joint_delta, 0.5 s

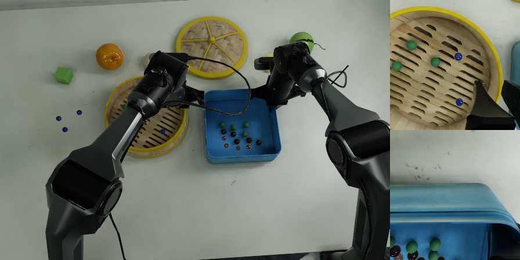R joints 13 131 -101 1 70 14, 423 -196 26, -8 0 -100, -2 -100 1, 3. L joints -31 123 -107 6 70 -27, 415 68 102, 16 -1 -99, -11 -99 -1, 27. Camera 56 34 855, 35 -1 -94, -7 -100 -1

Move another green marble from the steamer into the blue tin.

R500500500500500500497 L609467554494507648501
